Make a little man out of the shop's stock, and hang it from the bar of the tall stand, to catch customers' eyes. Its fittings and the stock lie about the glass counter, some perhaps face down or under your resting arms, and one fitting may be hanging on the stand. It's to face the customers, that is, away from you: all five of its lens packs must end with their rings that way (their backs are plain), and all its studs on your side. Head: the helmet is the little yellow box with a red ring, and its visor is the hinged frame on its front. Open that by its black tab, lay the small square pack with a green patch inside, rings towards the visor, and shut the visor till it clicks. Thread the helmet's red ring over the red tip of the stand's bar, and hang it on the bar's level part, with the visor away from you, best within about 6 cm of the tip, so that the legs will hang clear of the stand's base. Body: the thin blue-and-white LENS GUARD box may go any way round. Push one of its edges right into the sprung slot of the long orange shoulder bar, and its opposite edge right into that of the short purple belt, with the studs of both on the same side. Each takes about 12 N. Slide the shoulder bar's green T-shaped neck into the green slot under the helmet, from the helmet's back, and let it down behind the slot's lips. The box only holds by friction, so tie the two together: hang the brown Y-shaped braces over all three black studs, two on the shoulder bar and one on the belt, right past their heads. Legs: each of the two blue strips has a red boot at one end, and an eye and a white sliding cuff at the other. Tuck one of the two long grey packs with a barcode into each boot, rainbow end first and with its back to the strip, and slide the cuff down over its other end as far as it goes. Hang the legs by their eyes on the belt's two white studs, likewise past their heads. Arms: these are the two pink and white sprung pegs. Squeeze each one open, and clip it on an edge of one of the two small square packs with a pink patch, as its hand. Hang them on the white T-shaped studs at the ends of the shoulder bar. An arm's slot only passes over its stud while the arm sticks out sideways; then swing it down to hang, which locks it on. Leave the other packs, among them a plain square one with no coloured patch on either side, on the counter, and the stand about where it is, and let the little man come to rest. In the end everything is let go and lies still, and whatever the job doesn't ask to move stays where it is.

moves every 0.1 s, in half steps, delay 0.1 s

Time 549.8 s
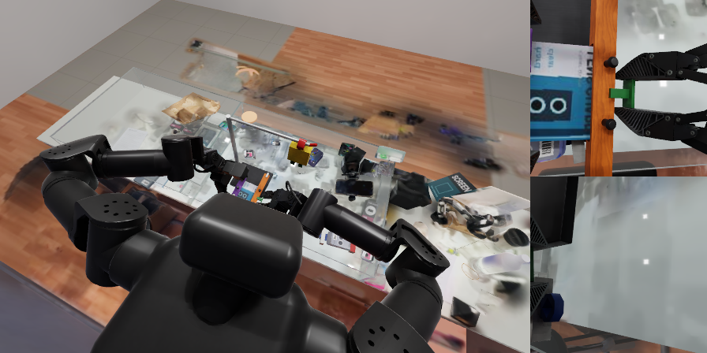C559 R495711342448576538455514412030e586640265 L476702350538593500460517410097e377621321

R503502500 L496502502
R503502500 L496502502
R503502500 L496502502
R503502500 L496500502
R503502500 L496502502
R503502500 L496502502
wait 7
L496490499
L493482499
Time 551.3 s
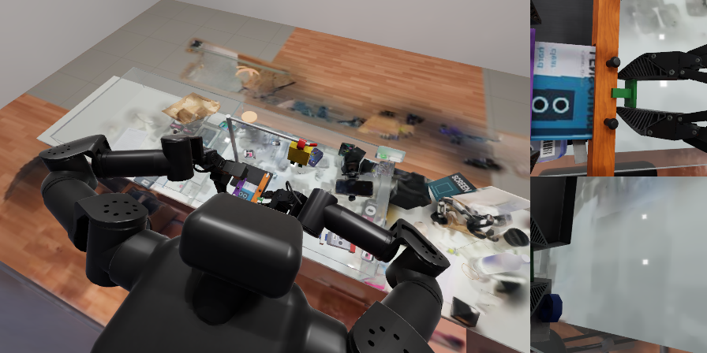C559 R495711342448576538455514412030e586640265 L475702350537593500460516410097e376620320

L486458502
L479440501
L466456524513522503460
L456482539522544507460
